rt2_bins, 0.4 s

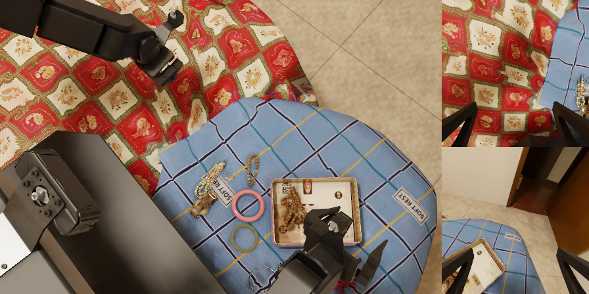R 441 -227 304, 93 1 -38, 13 -95 29, 100. L 385 311 202, 18 -1 -98, 13 -99 3, 89. Camera 137 -203 1285, 21 25 -95, 77 -64 0

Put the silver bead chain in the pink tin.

0 128 128 128 128 128 128 2 127 135 129 131 127 126 26
